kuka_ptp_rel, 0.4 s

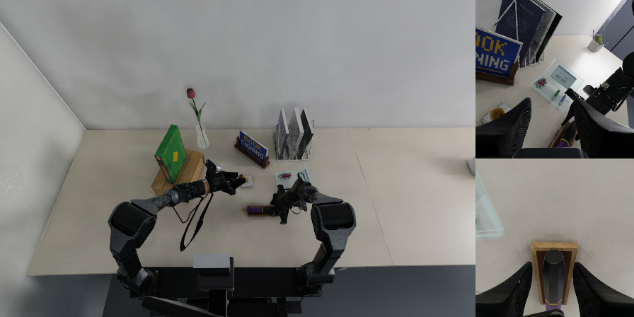R joints 5 104 -45 34 39 68, 274 -200 23, 1 34 -94, -100 2 0, 46. L joints -30 106 -52 54 -45 -62, 348 -44 179, 39 -87 -29, -74 -48 47, 48. Camera -100 -24 1043, 53 -2 -85, -2 -100 1

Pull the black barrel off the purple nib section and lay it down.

R: PTP_REL {A1 0.01, A2 -0.09, A3 0.16, A4 0.10, A5 -0.01, A6 0.14}
R: GRIP(0.4)
L: GRIP(47.6)
